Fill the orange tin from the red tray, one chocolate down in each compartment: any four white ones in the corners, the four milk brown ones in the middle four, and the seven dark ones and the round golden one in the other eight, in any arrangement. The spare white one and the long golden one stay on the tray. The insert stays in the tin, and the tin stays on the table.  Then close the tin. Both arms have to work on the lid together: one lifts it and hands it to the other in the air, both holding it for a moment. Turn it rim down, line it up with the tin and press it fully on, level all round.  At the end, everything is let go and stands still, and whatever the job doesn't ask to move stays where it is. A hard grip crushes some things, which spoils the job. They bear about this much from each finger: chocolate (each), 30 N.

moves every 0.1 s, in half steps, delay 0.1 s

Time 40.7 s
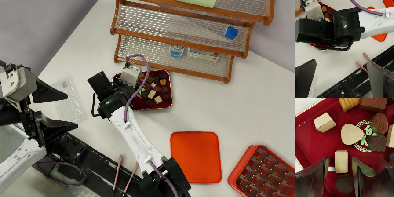C574 R483687311525577559592500460037 L458613278584544532545476414087

R497494499
R497494499
R499494498
R500494500
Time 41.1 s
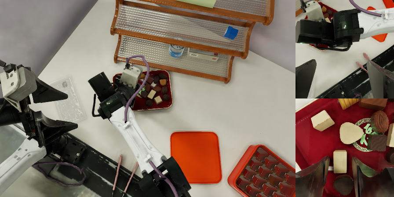C574 R483688310525577559592500460037 L458613278584544532545476414087

R498492501
R499490503
R499490503
R501490502
R501490502
R499490503
R501490502
R501490502
R501492502
R499490503
R501492502
R501492502
R499492503
R501492502
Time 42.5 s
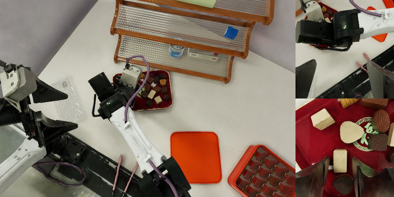C574 R483688310524577558592500461037 L458613278584544532545476414087

R501496502
hold
R500500500500500500477
R500500500500500500477
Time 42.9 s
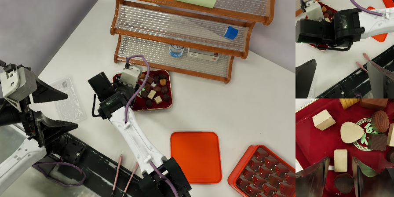C574 R483688310524577559592501461035 L458613278584544532545476414087

R501500502500500500483
R501500502500500500494
R500500500500500500495
R500500500500500500495
R500500500500500500505
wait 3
R500490500
R500478500
R502466499
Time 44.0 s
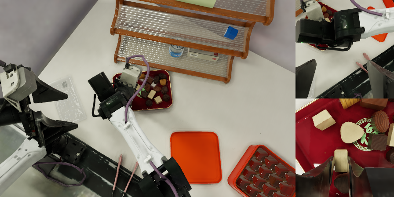C574 R483688310524577559592501461020 L458613278584544532545476414087

R500456500
R502438496
R505424492
R515414482
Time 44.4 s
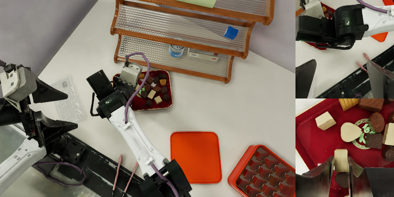C574 R483683310524577559592501461020 L458613278584544532545476414087

R522410478500502500500
R535424472
R544444469496504498500
R551468465493504497500
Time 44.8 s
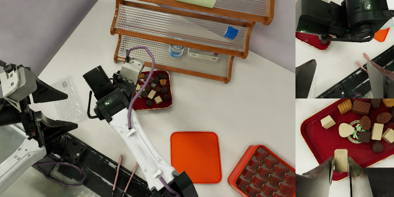C574 R485668307523576561592503461020 L458613278584544532545476414087

R556490461488504496500
R562504460485504495500
R562508460486504497500
R565512456486504497500
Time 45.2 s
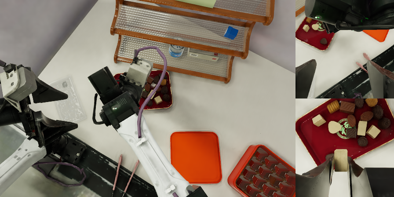C574 R492662302524577559591502460020 L458613278584544532545476414087

R563510457487504498500
R562512460488504500500
R565516461489504502500
R569522459488506500500
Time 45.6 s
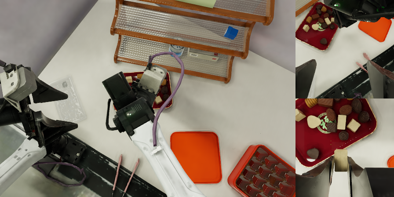C574 R502661295526580553591499458021 L458613278584544532545476414087

R569522456488506500500
R569520456488506503500
R573522454488506503500
R576522452488506503500
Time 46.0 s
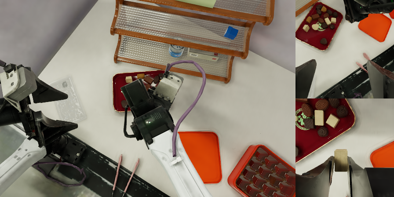C574 R513662287528583548589496455021 L458613278584544532545476414087

R576522452487506501500
R576524452485504502500
R575526455485504502500
R577528454482504501500
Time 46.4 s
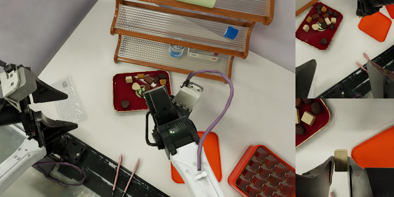C574 R526662280529585543587495451021 L458613278584544532545476414087

R578526455482504501500
R578526455482504501500
R582528453482504501500
R583528452480504502500
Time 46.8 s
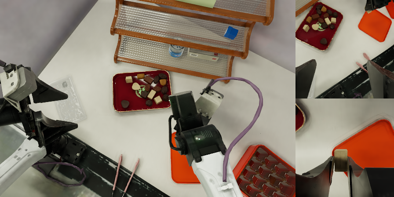C574 R539662274530588538585494448021 L458613278584544532545476414087

R583526455480502502500
R582526458479502503500
R581528456478502502500
R583528455476502503500
